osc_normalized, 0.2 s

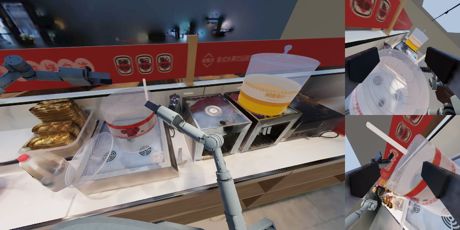R 515 173 434, 56 83 1, 47 -31 -83, 78. L 625 442 525, 46 -87 -19, -65 -48 58, 88. Base. Head 9 38. Camera 70 10 756, 78 12 -61, 15 -99 -1

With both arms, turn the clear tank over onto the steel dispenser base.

[-0.066, 0.035, -0.087, 0.265, 0.392, -0.013, -0.91, 0.136, 0.175, -0.044, -0.106, 0.253, 0.125, -0.99, 0.000, 0.000, 0.000, 0.000, 0.000]
